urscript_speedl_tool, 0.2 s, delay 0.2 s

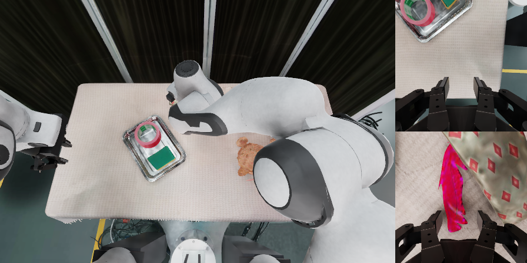R -31 829 389, 1 100 -1, 64 0 77, 52. L -380 573 164, -1 100 0, -2 0 -100, 38. Camera 846, -1 93 36, 100 1 0

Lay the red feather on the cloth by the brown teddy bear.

speedl(in_tool([-0.008, 0.000, -0.015, 0.01, -0.03, 0.00]), a=5) # right
rq_move(110) # right
speedl(in_tool([0.000, 0.000, 0.000, 0.00, 0.00, 0.00]), a=5) # left
rq_move(140) # left
